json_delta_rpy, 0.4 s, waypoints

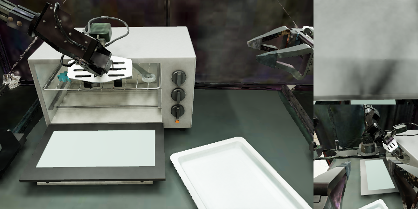R -6 -170 325, -1 100 5, 100 1 -2, 60. L 176 154 153, 71 4 -71, 6 -100 0, 44. Camera -468 -20 510, 84 5 -55, 6 -100 -1

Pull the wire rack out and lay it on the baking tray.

{"right": {"position": {"x": 0.0, "y": 0.0, "z": 0.2}}, "left": {"position": {"x": -0.1, "y": -0.3, "z": -0.9}, "rotation": {"roll": 0.3, "pitch": -0.3, "yaw": 0.0}, "grip": 0.56}}
